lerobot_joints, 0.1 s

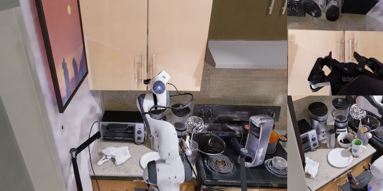R joints 5 -52 5 -129 -2 148 5, 432 87 740, 94 10 -34, -10 99 1, 82. Camera -934 46 1397, 87 7 -49, 8 -100 0
{"j1.pos": 5.0, "j2.pos": -51.8, "j3.pos": 5.0, "j4.pos": -129.5, "j5.pos": -1.5, "j6.pos": 147.9, "j7.pos": 4.6, "grip.pos": 100}

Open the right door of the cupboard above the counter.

{"j1.pos": 5.7, "j2.pos": -50.6, "j3.pos": 4.7, "j4.pos": -128.0, "j5.pos": -1.5, "j6.pos": 148.3, "j7.pos": 3.6, "grip.pos": 100}
